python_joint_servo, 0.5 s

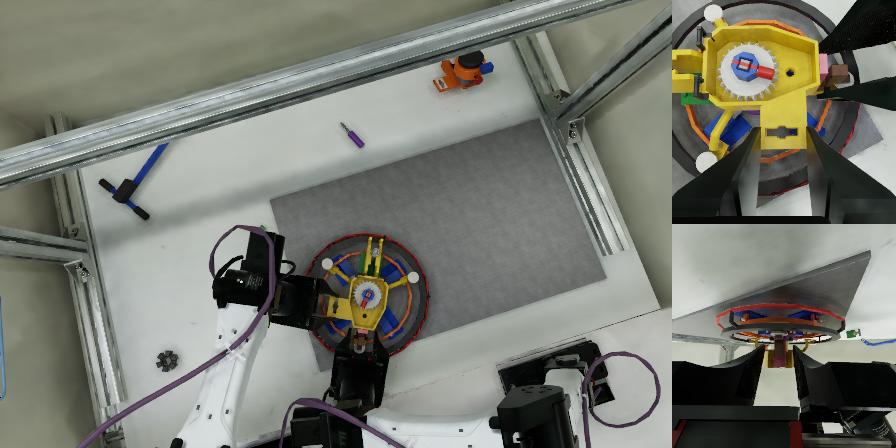R joints 80 123 93 -69 29 -72, 171 36 73, 46 -22 -86, 42 91 -1, 43. L joints -24 104 73 -61 26 -87, 247 80 103, -18 -40 -90, -90 44 -2, 37. Camera 233 70 956, 18 -5 -98, -28 -96 0
right.servo_j([1.403, 2.153, 1.629, -1.199, 0.503, -1.261])
right.gripper.move(0.043)
left.servo_j([-0.424, 1.808, 1.282, -1.067, 0.455, -1.522])
left.gripper.move(0.037)

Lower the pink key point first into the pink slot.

right.servo_j([1.423, 2.112, 1.800, -1.401, 0.486, -1.229])
right.gripper.move(0.044)
left.servo_j([-0.424, 1.807, 1.285, -1.073, 0.456, -1.521])
left.gripper.move(0.063)
